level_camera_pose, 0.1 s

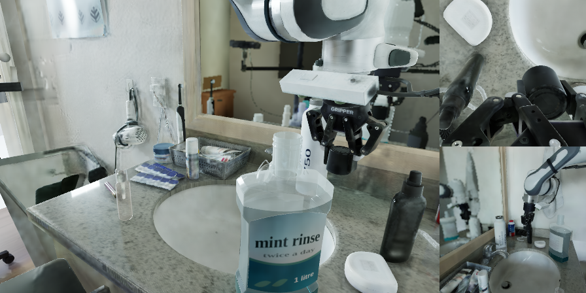R 222 198 485, 9 99 9, -63 -1 78, 42. Camera 363, 0 33 94, 100 0 0
R556550371509599509437499578042

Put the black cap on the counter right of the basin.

R564559377510599509432500574002
